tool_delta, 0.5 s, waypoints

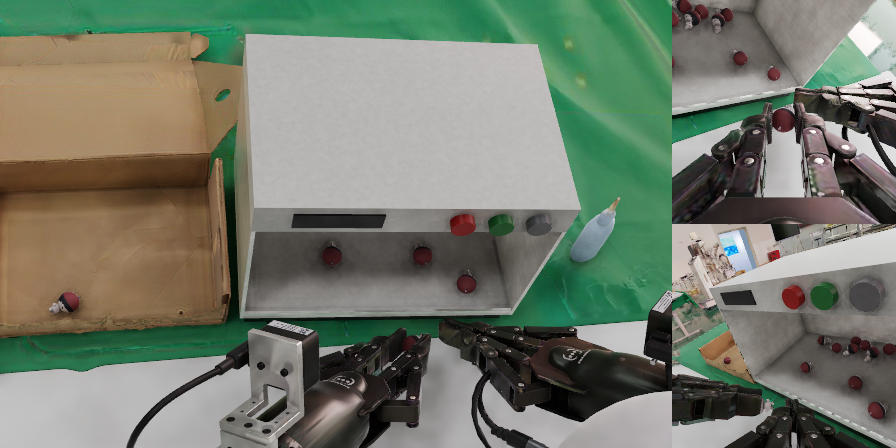R 225 778 392, -75 44 50, 65 30 70, 0. L 178 768 371, 59 43 68, 80 -45 -40, 18. Camera 886, 12 83 54, 99 -14 0

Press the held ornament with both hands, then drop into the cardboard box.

R500487510502500500500 L500500500500500500487
